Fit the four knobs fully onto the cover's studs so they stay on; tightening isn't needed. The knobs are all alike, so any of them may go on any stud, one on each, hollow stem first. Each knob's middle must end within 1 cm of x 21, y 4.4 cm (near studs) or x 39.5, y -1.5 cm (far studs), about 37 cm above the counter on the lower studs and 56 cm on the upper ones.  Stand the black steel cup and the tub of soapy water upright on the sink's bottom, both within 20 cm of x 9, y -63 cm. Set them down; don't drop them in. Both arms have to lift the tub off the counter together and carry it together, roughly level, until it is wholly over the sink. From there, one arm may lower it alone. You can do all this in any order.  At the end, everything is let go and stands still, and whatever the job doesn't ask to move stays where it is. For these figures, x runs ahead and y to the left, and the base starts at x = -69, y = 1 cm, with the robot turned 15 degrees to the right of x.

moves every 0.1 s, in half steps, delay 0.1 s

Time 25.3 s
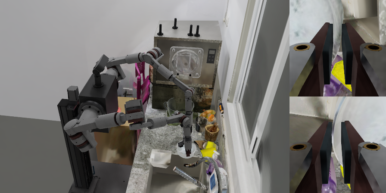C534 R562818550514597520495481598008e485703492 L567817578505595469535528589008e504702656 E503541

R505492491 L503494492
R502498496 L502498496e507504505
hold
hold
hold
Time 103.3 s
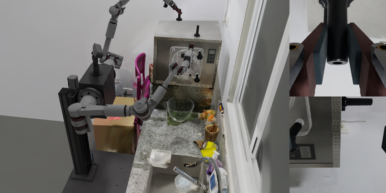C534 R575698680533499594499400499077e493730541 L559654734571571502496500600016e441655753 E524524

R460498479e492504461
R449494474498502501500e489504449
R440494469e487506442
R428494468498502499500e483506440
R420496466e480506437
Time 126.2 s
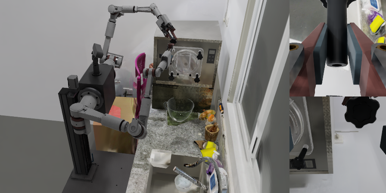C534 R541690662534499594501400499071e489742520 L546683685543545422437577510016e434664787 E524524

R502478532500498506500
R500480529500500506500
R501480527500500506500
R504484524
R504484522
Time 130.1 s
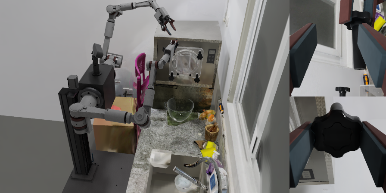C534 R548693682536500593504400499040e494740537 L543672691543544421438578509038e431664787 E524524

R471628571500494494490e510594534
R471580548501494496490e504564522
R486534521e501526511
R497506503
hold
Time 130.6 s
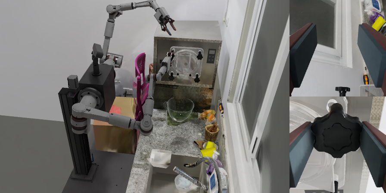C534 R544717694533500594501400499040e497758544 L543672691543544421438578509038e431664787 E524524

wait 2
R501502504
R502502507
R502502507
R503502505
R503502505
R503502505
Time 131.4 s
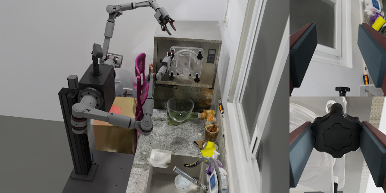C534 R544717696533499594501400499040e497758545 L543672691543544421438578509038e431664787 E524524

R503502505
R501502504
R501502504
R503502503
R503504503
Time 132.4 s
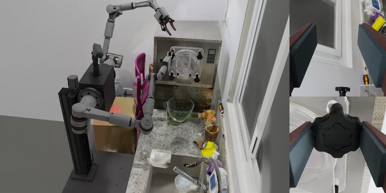C534 R545717698533499594501400499040e497758547 L543672691543544421438578509038e431664787 E524524

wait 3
R502502501
R504504501
R503506503
R503504503
R504504501
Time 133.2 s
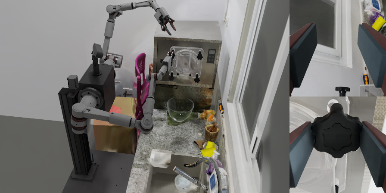C534 R545717698533499594500400499040e497758547 L543672691543544421438578509038e431664787 E524524

R504504501
R502506501
R502506501
R503502503
R503500505
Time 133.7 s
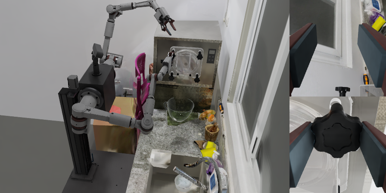C534 R546718698533499594500400499040e497759547 L543672691543544421438578509038e431664787 E524524

R501500504
R501500504
R503500505
R500500500
R500500500
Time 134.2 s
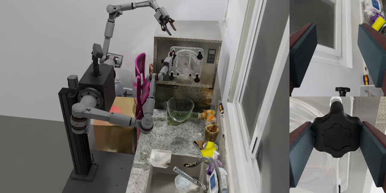C534 R547718699534499594500400499040e497759548 L543672691543544421438578509038e431664787 E524524

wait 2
R500500494
R497500487
R499502487
R491494487
R482486483
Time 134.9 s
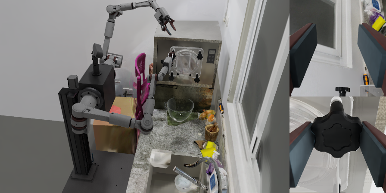C534 R546718697533499594500400499040e497759547 L543672691543544421438578509038e431664787 E524524

R490490489
R502498499
R503502503
R503504505
R503504505
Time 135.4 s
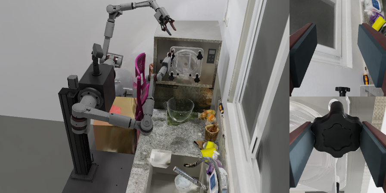C534 R544718696533499594501400499040e497759545 L543672691543544421438578509038e431664787 E524524

R503502505
R503502503
R503502503
R505502503
R503502505
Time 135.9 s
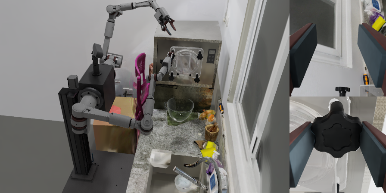C534 R545718697533499594500400499040e497759546 L543672691543544421438578509038e431664787 E524524

hold
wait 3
R502502501
R503502503
R505502503
R503502503
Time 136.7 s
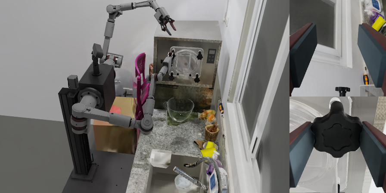C534 R546718697533499594500400499040e497759547 L543672691543544421438578509038e431664787 E524524

R503502503
R503502503
R503502503
R503500505
R503500505
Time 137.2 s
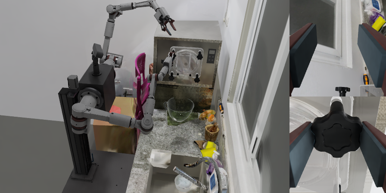C534 R547719698533499594500400499040e497759547 L543672691543544421438578509038e431664787 E524524

R501500504
R503500505
hold
R501500504
R501500504
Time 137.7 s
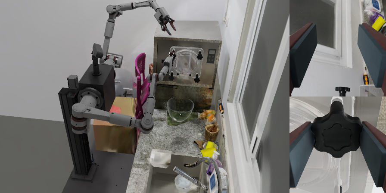C534 R547719699533499594501400499040e497759548 L543672691543544421438578509038e431664787 E524524

R501500504
R501502504
R500502506
R500500506
R498500506
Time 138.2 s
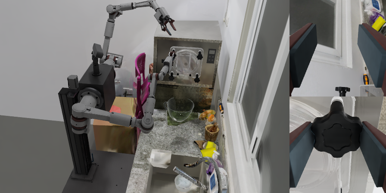C534 R547719701533499594501400499040e497759550 L543672691543544421438578509038e431664787 E524524

R501502504
R500502506
R500500506
R500500506
R500500506
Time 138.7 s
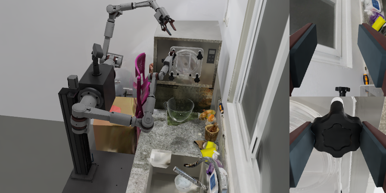C534 R548719702533499594501400499040e497759551 L543672691543544421438578509038e431664787 E524524

R500500506
R500500506
R501502504
R498502506
R500500506
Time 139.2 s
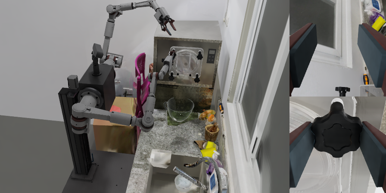C534 R548719704533499594500400499040e498759552 L543672691543544421438578509038e431664787 E524524

R500500506
R500500500
R500500500
hold
R498500499
R499500498
hold
R500502500500500500514
R500504500
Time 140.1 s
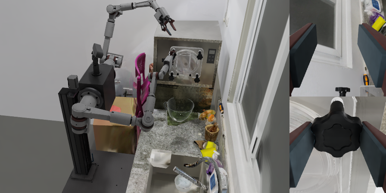C534 R548719704534499594500400499040e497759553 L543672691543544421438578509038e431664787 E524524

R501504504500500500509
R502506507
R498504493500500500519
R496502478500500500519
R498500483500500500522
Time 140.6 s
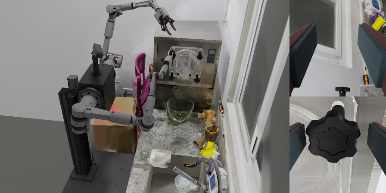C534 R547719704533499594500400499062e498759553 L543672691543544421438578509038e431664787 E524524

R502500494500500500510
R500500500500500500506
hold
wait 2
R497486481
R494472461
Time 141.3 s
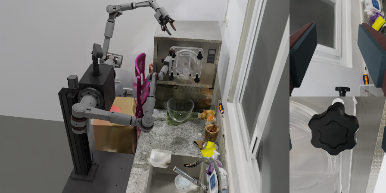C534 R547719702533499594500400499076e497758550 L543672691543544421438578509038e431664787 E524524

R493448440
R491430427
R493414428
R493408436
R491412440
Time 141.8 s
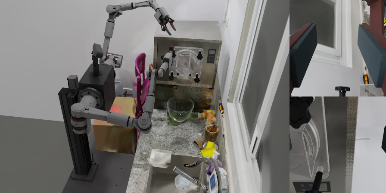C534 R545704686533500594501400499076e496749538 L543672691543544421438578509038e431664787 E524524

R491418440
R495454465
R498484491
R500500500
hold
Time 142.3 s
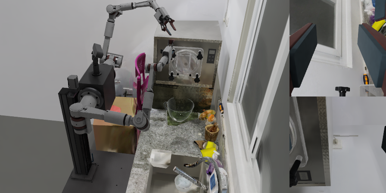C534 R543689677533499594500400499076e493740532 L543672691543544421438578509038e431664787 E524524

hold
hold
hold
hold
hold
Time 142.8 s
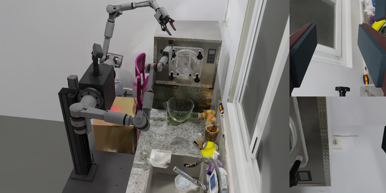C534 R543689677533499594500400499076e493740532 L543672691543544421438578509038e431664787 E524524

hold
hold
hold
hold
hold
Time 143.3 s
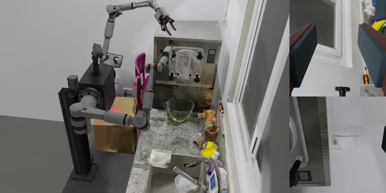C534 R543689677533499594500400499076e493740532 L543672691543544421438578509038e431664787 E524524

hold
hold
hold
hold
hold
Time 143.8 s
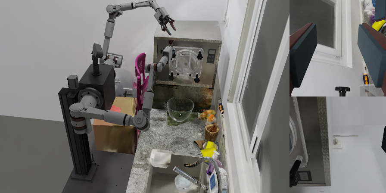C534 R543689677533499594500400499076e493740532 L543672691543544421438578509038e431664787 E524524

done
